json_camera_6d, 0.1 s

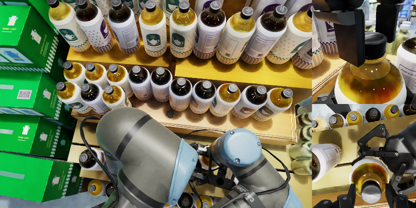R 196 179 705, 7 32 94, -96 -24 16, 49. L 212 200 781, 89 -25 37, 38 87 -32, 81. Camera 966, -7 -32 -95
{"right": {"position": [0.196, 0.179, 0.705], "rotation": [-0.281, 0.915, -0.290, -0.957, -0.244, 0.155], "gripper": 0.049}, "left": {"position": [0.212, 0.200, 0.781], "rotation": [0.246, -0.424, -0.872, 0.378, 0.870, -0.317], "gripper": 0.081}}

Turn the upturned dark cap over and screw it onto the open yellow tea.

{"right": {"position": [0.195, 0.175, 0.697], "rotation": [-0.280, 0.915, -0.291, -0.957, -0.244, 0.156], "gripper": 0.050}, "left": {"position": [0.212, 0.200, 0.781], "rotation": [0.245, -0.424, -0.872, 0.378, 0.870, -0.316], "gripper": 0.041}}
